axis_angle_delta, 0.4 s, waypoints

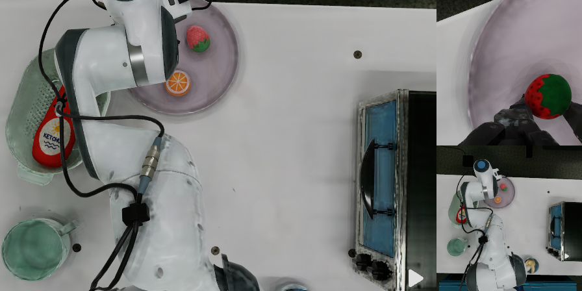R 756 152 21, 1 0 -100, -33 -94 0, 31. Camera 503 21 1061, 4 -2 -100, 2 -100 2

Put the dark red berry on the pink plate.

position: 0.0 0.1 0.0; rotation: 0.98 0.17 -0.07 0.1; gripper: 6.2
